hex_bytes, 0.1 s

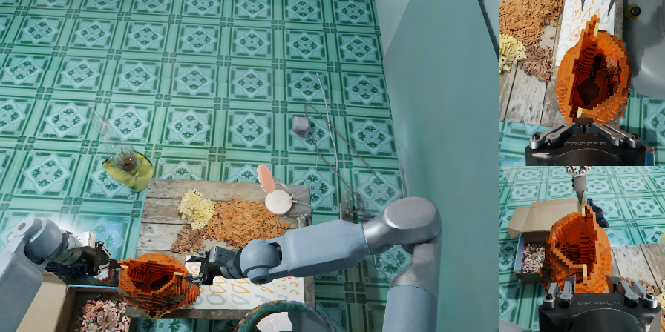R -181 1112 253, -70 71 9, 13 0 99, 45. L -378 1115 263, 34 94 0, 7 -2 -100, 0. Camera 1321, 0 88 47, 100 0 0

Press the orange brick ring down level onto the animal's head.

8117FA7218087FF80D8DE7FD80475A800800800FFF
